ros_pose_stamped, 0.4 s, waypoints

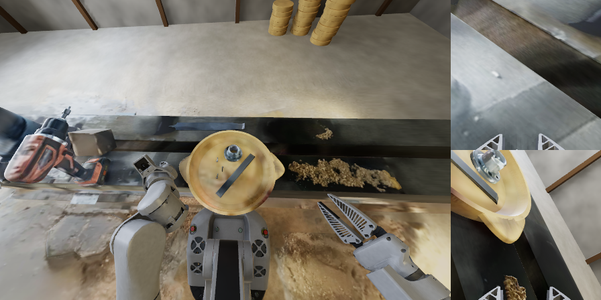R 274 -302 110, 85 39 -35, 50 -40 77, 33. L 403 306 19, 51 49 -71, 70 -71 1, 23. Base. Camera 215 3 563, 45 4 -89, 4 -100 -2
right_pose: {position: {x: 0.2739, y: -0.3018, z: 0.1097}, orientation: {x: 0.631, y: 0.526, z: 0.550, w: 0.150}}
right_gripper: {position: 0.0327}
left_pose: {position: {x: 0.4032, y: 0.3056, z: 0.0193}, orientation: {x: -0.854, y: -0.351, z: -0.355, w: 0.143}}
left_gripper: {position: 0.0233}
base: {forward: 0.0000, left: 0.0000, turn_left: 0.000}

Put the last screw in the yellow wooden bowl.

right_pose: {position: {x: 0.2740, y: -0.3016, z: 0.1096}, orientation: {x: 0.630, y: 0.526, z: 0.551, w: 0.150}}
right_gripper: {position: 0.0332}
left_pose: {position: {x: 0.4025, y: 0.3059, z: 0.0177}, orientation: {x: -0.855, y: -0.351, z: -0.355, w: 0.144}}
left_gripper: {position: 0.0185}
base: {forward: -0.0003, left: 0.0002, turn_left: 0.000}
